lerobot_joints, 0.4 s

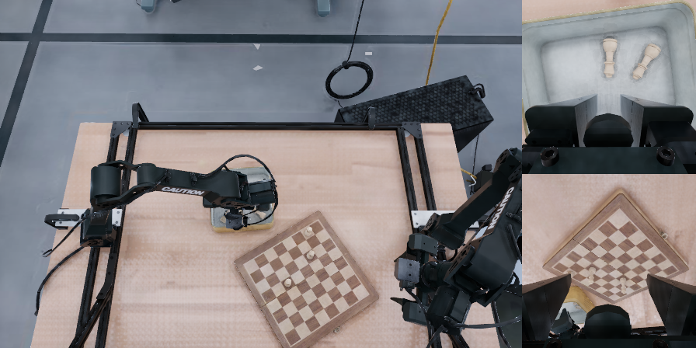R joints 54 70 66 -77 20 66, -138 -289 202, 9 37 -93, -98 22 0, 79. L joints 9 116 79 -47 -19 104, 112 81 46, 34 -4 -94, -7 -100 2, 24. Camera -246 17 1069, 39 0 -92, 0 -100 0
{"right_j1.pos": 54.2, "right_j2.pos": 70.3, "right_j3.pos": 66.0, "right_j4.pos": -77.0, "right_j5.pos": 20.1, "right_j6.pos": 66.1, "right_grip.pos": 99, "left_j1.pos": 8.7, "left_j2.pos": 115.7, "left_j3.pos": 78.5, "left_j4.pos": -46.6, "left_j5.pos": -18.8, "left_j6.pos": 104.3, "left_grip.pos": 30}

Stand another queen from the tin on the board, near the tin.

{"right_j1.pos": 54.2, "right_j2.pos": 70.3, "right_j3.pos": 66.0, "right_j4.pos": -77.0, "right_j5.pos": 20.1, "right_j6.pos": 66.1, "right_grip.pos": 99, "left_j1.pos": 7.2, "left_j2.pos": 117.0, "left_j3.pos": 77.3, "left_j4.pos": -44.6, "left_j5.pos": -22.9, "left_j6.pos": 105.1, "left_grip.pos": 32}
